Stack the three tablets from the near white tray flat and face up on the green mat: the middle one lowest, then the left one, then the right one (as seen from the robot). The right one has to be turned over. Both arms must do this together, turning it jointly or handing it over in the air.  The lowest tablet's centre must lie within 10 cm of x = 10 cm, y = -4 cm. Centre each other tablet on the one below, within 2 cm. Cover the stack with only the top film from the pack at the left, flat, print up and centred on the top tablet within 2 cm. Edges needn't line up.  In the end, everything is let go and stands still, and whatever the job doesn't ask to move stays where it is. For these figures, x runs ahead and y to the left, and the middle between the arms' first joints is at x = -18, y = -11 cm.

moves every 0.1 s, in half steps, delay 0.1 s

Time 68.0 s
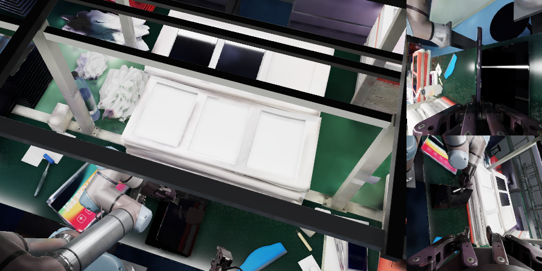C562 R516769308509567573537429560039 L483837365564575480429566522011

L462564511501500502520
L452578514501500502507
L454586514501500504516
L458590512501500504517
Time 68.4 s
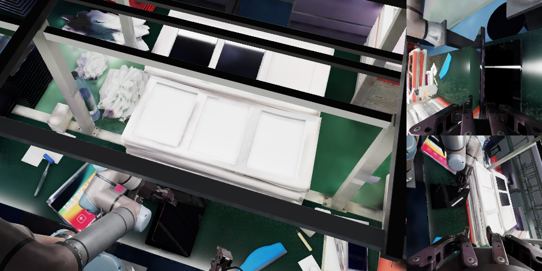C562 R516769309509567573537429560039 L479844367563575480428566522025

L467582510501500504518
L477570507501500502513
L477556507501500502512
L477544507501500502508
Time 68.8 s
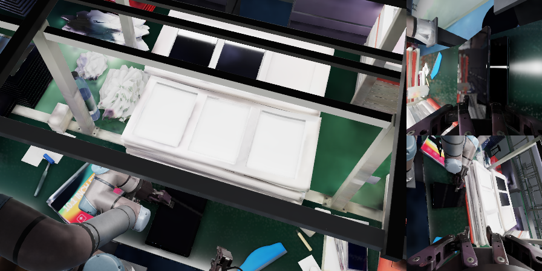C562 R516769309509567573537429560039 L475854368562576481427565522041

L460530512501500502506
L444518516
L435508519
L430502523
